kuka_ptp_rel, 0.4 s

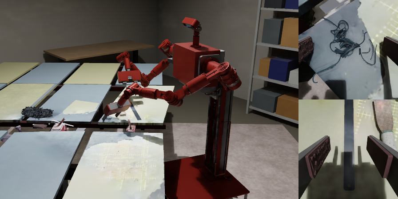R joints 133 -71 -77 -96 61 136 -59, 338 -294 97, 5 57 -82, 100 -10 0, 49. L joints -140 -114 150 -39 -47 46 21, 540 -120 14, 23 -64 -73, -94 -34 0, 94. Camera 946 1738 827, -32 -88 -34, -94 34 0

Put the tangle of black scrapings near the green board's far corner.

R: GRIP(49.5)
L: PTP_REL {A1 0.02, A2 0.48, A3 0.23, A4 -1.54, A5 0.23, A6 0.51, A7 -1.01}
L: GRIP(93.9)
